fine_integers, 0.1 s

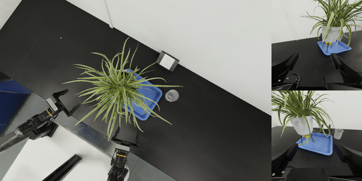R 305 -202 200, 93 28 -25, 29 -96 0, 96. L 295 187 204, 91 -33 -25, -34 -94 -1, 96. Camera 441 -170 1126, 10 6 -99, 52 -85 0
30515,-20178,19961,-23229,-3417,-18080,9649,29466,18676,20415,22957,-4138,17889,9601

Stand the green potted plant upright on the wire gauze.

30506,-20181,19942,-23235,-3416,-18073,9700,30062,18820,19863,23121,-3946,17782,9695
